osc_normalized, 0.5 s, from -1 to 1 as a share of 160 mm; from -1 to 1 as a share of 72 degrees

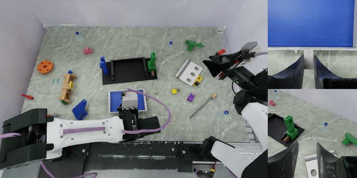R 339 -295 233, 78 63 0, 63 -78 0, 33. L 157 28 59, 68 10 -73, 9 -99 -5, 16. Camera 1 -1 720, 39 1 -92, 1 -100 0

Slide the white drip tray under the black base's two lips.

[0.000, 0.000, 0.000, 0.000, 0.000, 0.000, 0.26, 0.200, -0.038, -0.065, 0.003, -0.009, 0.022, 1.00]
